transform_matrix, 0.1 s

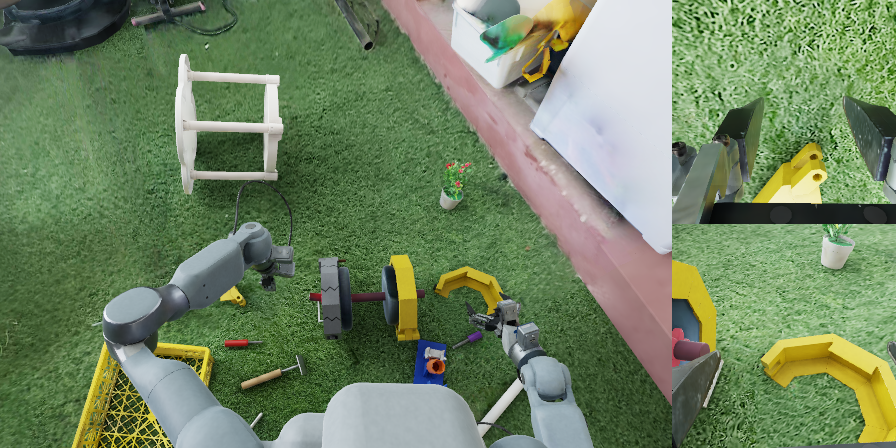R 425 -333 246, 80 23 -56, 28 -96 1, 101. L 481 274 160, -2 -6 -100, -100 2 2, 49. Camera 63 58 1472, 43 2 -90, 3 -100 -1
right matrix: 0.534 0.284 0.796 0.425 0.167 -0.959 0.231 -0.333 0.829 0.009 -0.560 0.246; gripper: 0.101
left matrix: -0.018 -1.000 -0.021 0.481 -0.998 0.019 -0.056 0.274 0.056 0.020 -0.998 0.160; gripper: 0.049

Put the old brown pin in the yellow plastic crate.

left matrix: 0.006 -1.000 -0.012 0.528 -0.999 -0.005 -0.039 0.234 0.039 0.012 -0.999 0.190; gripper: 0.050
